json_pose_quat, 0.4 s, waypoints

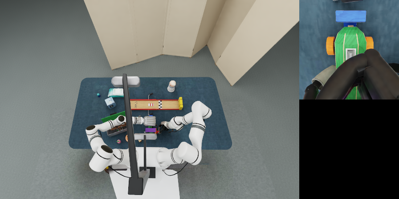R 210 -88 45, -46 79 -42, 65 -3 -76, 22, tips -17 97 116, -34 121 143, -32 80 87, -42 81 67, -56 83 55. L 274 -21 55, -8 -1 -100, -3 -100 1, 43, tips -3 91 124, 13 133 146, 18 80 84, 35 78 77, 50 82 63. Camera -43 -29 1260, 43 1 -90, -2 -100 -2
{"right": {"position": [0.210, -0.088, 0.045], "rotation": [0.540, -0.716, -0.443, -0.015], "gripper": 0.022, "thumb": [-0.017, 0.097, 0.116], "index": [-0.034, 0.121, 0.143], "middle": [-0.032, 0.080, 0.087], "ring": [-0.042, 0.081, 0.067], "little": [-0.056, 0.083, 0.055]}, "left": {"position": [0.274, -0.021, 0.055], "rotation": [0.007, 0.999, -0.017, -0.039], "gripper": 0.043, "thumb": [-0.003, 0.091, 0.124], "index": [0.013, 0.133, 0.146], "middle": [0.018, 0.080, 0.084], "ring": [0.035, 0.078, 0.077], "little": [0.050, 0.082, 0.063]}}

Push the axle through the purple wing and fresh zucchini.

{"right": {"position": [0.210, -0.080, 0.045], "rotation": [0.540, -0.715, -0.444, -0.015], "gripper": 0.004, "thumb": [-0.017, 0.096, 0.117]}, "left": {"rotation": [0.007, 0.999, -0.016, -0.038], "gripper": 0.025, "thumb": [-0.003, 0.091, 0.125]}}
